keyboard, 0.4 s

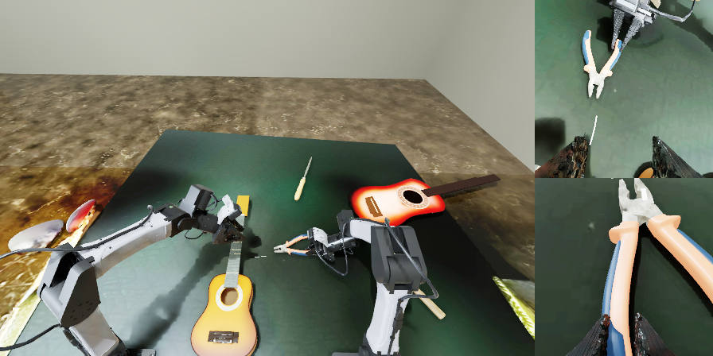R 167 835 426, -78 62 2, 4 2 100, 17. L -84 669 405, 83 56 2, 22 -28 -93, 42. Camera 857, 0 71 70, 100 -1 0

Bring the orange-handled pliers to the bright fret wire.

R> f2 x17 L> x1
